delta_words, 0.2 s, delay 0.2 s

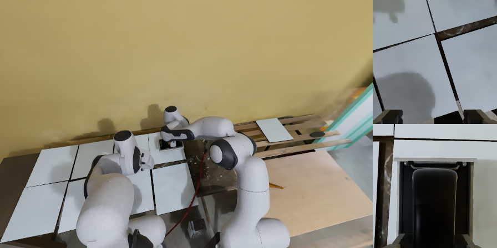R -81 948 715, -4 100 -2, -23 1 97, 30. L -241 824 423, 0 100 0, 100 0 -7, 55. Camera 1088, 2 74 67, 100 -3 0

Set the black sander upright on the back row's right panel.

R left 21 down 58 away 27 tipaway 1 cw 1 tipright 3 close 30 L right 0 open 1
